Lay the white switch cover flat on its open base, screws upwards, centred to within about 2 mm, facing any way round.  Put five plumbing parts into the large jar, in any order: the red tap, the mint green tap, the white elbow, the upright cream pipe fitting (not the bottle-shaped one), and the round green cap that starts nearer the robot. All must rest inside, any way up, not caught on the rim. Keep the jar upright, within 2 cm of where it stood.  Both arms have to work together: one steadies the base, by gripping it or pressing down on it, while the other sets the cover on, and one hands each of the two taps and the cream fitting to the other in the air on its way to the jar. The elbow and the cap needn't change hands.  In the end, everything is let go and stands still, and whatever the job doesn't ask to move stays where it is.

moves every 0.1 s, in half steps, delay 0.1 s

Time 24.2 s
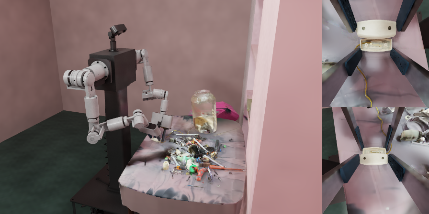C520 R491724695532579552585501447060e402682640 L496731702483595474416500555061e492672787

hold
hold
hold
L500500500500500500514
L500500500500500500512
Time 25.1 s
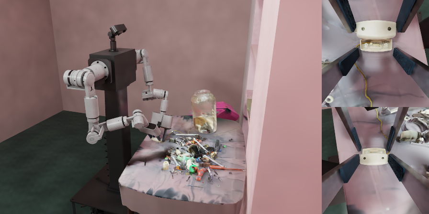C520 R491724695533579552584501446060e401682640 L496731702483595474416500555073e492672787

R501502504
R502502506
R504500505
R504500505
R503502503
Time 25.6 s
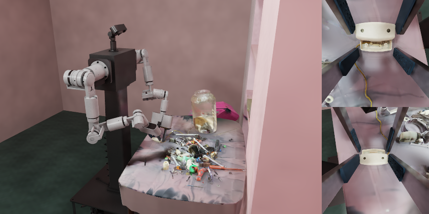C520 R492724696533578552584501446060e402682640 L496731702483595474416500555073e492672787

R503502503e506500487
R501500504e508500486
R504498505
R503502503
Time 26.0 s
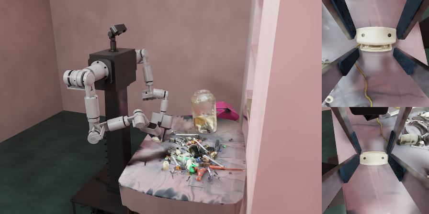C520 R492724697533578553584501446060e402682640 L496731702483595474416500555073e492672787

R501502504
R501502504
R501500504
R504500505e508498488
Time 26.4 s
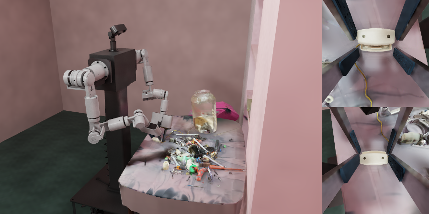C520 R492724697533578553584501446060e403682640 L496731702483595474416500555073e492672787

R504502505e508498486
hold
hold
hold
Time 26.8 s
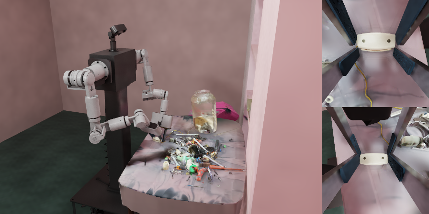C520 R493724699533578553584501446060e404682639 L496731702483595474416500555073e492672787

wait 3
R501502502
R501504502
R501504502
R501504504
R501504504
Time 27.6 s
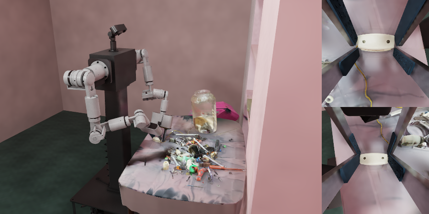C520 R493725699533578553584501446060e404682639 L496731702483595474416500555073e492672787

R501504502e507500489
R501504502e508500486
hold
hold
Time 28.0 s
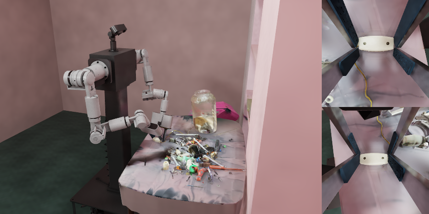C520 R494725699533578553584501446060e404682637 L496731702483595474416500555073e492672787

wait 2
L500500500500500500495
L500500500500500500495
L500500500500500500495
L500500500500500500495
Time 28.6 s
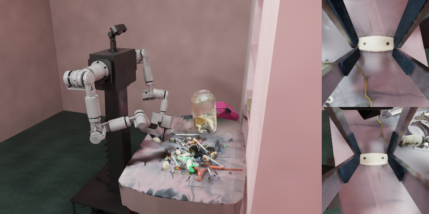C520 R494726700533578553584501446060e404682637 L496731702483595474416500555069e492672787

L500500500500500500495
L500500500500500500495
L500500500500500500495
L500500500500500500495
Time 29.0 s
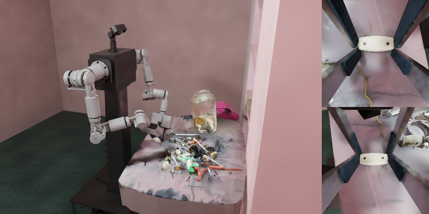C520 R494726700533578553584501446060e404682637 L496731702483595474416500555064e492672787

L500500500500500500495
L500500500500500500495
L500500500500500500495
L500500500500500500495
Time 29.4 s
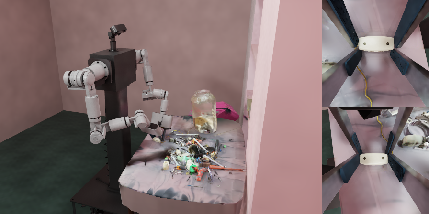C520 R494726700533578553584501446060e404682637 L496731702483595474416500555061e492672787

R500502500 L500500500500500500509
R499504498
R497504499
R498504501
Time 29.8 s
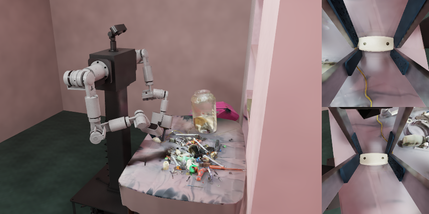C520 R494726700533578553584501446060e404682637 L496731702483595474416500555061e492672787

R498506501
R498506501
hold
Re506500487
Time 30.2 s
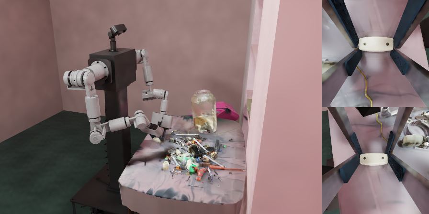C520 R494726700534578553584501445060e404682637 L496731702483595474416500554061e492672787

Re506500487
hold
hold
hold
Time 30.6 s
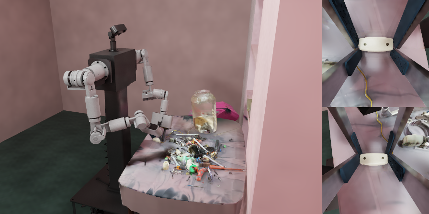C520 R494726700534578553584501446060e404682636 L496731702483595474416500555061e492672787

hold
R499500498500500500514
R499500498500500500512
R500500500500500500505
hold
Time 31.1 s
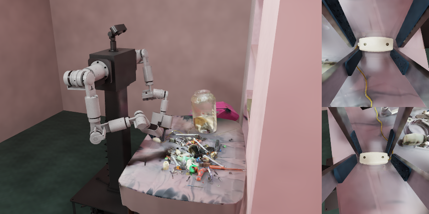C520 R494726699534578553584501446072e404682635 L496731702483595474416500555061e492672787

hold
hold
L500500500500500500514
L500500500500500500512
hold
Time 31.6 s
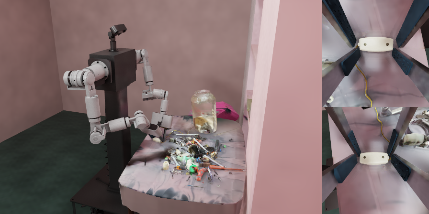C520 R494727699534578553584501446072e404682635 L496731702483595474416500555071e492672787

hold
hold
hold
R499488496 L500488500
R497478493 L501476502
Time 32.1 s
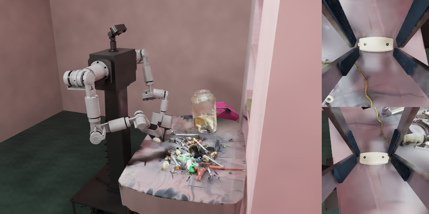C520 R493726699533578553584501446072e404682635 L496731703483595474416500555074e492672786

R497474493 L503472503
R497476493 L503472501
R497476493 L503472501
R496474491 L503472503
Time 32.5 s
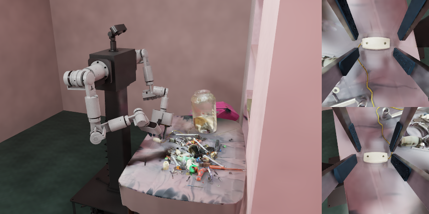C520 R492722698533578553584501446072e405682634 L497725703483595474416500554074e493671786

R496474491e515496477 L503472503
R497480493e514496475 L503478501
R500486496 L502490499
R502490499
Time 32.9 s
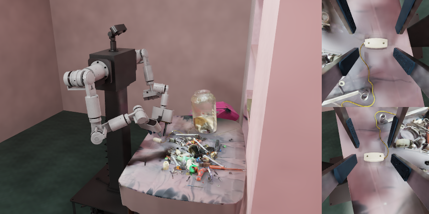C520 R492717696533578553584501446072e407681631 L497720704483595474416500554074e494670785

R501490502
R500490500
R500492500e511496483
R500494500e514496480
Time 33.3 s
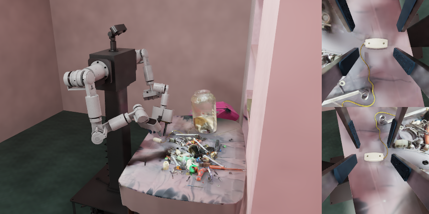C520 R492715696533579553584501446072e408681630 L497720704483595474416500554074e494670785

R500494500
R500494500
R500496500
R500496500
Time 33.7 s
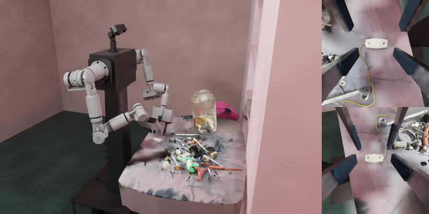C520 R492714696533578553584501446072e410680628 L497720704483595474416500554074e494670785

R500494500e513494482
R500494500e514494480
R502496499 Le508498505
R502496499 Le508498505
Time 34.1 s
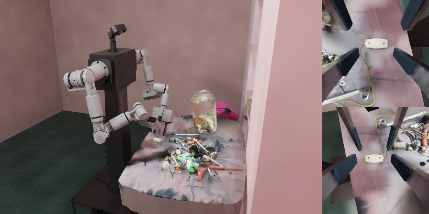C520 R492713696533578553584501446072e411680625 L497720704483595474416500554074e494670785

R500496500
R500496500
R500494500e513494482
R501494502e514492480
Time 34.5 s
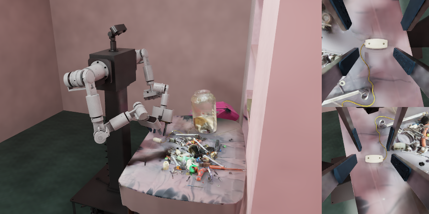C520 R492712696533578553584501446072e412679625 L497720704483595474416500554074e495670785

hold
hold
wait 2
L503498501500498500500e502500499
L513490501501492502500e508494499
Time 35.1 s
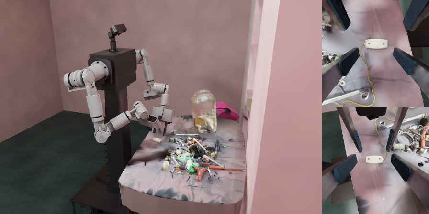C520 R492711696533578553584501446072e413679623 L497720704483595474416500554074e496669785

L530480500503482503500e517488494
L544470498504474505500e524480491
L553460499505468507500e531476491
L561448498505462507500e536468489
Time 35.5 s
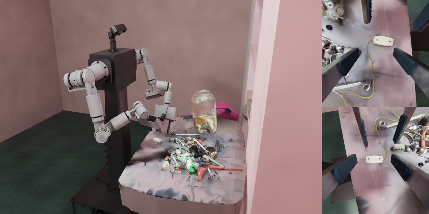C520 R492711696533578553584501446072e413679623 L505715704484595474408496540074e500666784

L568436498504458509500e540464487
L570426499502452512500e542458486
L570416499501448515500e544452488
L566408499501448515500e546446485
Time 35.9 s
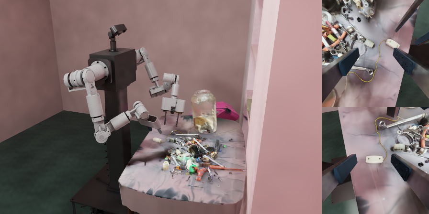C520 R492711696533578553584501446072e413679623 L519700704486595471401487505074e508658781

L562398500499448515500e543442484
L558390500498448518500e541438485
L551386500499448520500e541432485
L541384502497450520500e537432486
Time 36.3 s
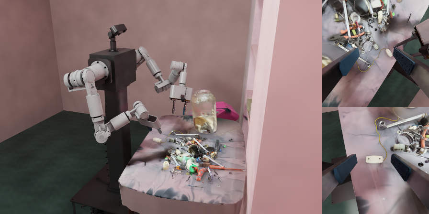C520 R492711696533578553584501446072e413679623 L532678704486593465410473465073e517645778

L533382503495454521500e532432488
L527382503496458523500e527432488
L518384504494460524500e524432489
L511388507493464522500e519438493
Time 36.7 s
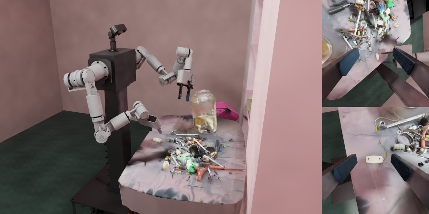C520 R492711696533578553584501446072e413679623 L539653705484589457435458437073e524631775

L505398507494470519500e516440492
L500406506496472518500e512446493
L497418510496476517500e509450496
L495430508496482512500e507460497
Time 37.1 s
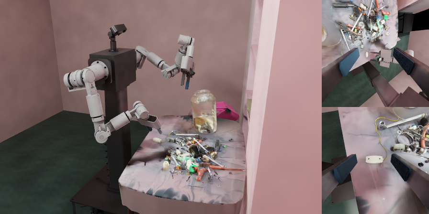C520 R492711696533578553584501446072e413679623 L540632706482584450459447426073e527619774

L494444507498486511500e505466496
L495460504499490509500e503476497
L497478503500496504500e502486499
L499492503e500498500
